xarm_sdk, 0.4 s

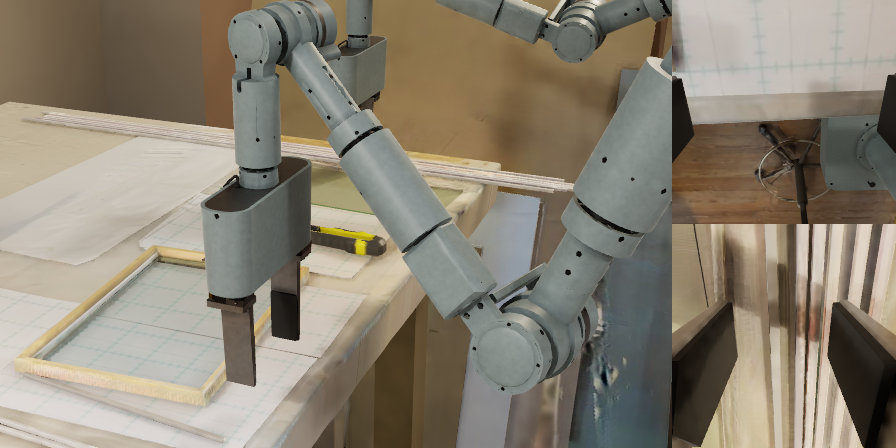R 644 -303 27, 1 0 -100, -2 -100 0, 44. L 463 415 67, 0 0 -100, -2 -100 0, 88. Camera 56 1224 573, 35 -85 -38, -93 -38 0
right.set_servo_cartesian([643.8, -303.1, 27.4, -179.7, -0.5, -1.2])
right.set_gripper_position(430)
left.set_servo_cartesian([463.2, 414.9, 67.0, -180.0, 0.1, -0.9])
left.set_gripper_position(848)

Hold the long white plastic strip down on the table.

right.set_servo_cartesian([646.3, -302.6, 24.3, -179.9, -0.6, -1.0])
right.set_gripper_position(422)
left.set_servo_cartesian([463.4, 417.1, 68.0, -180.0, 0.1, -0.9])
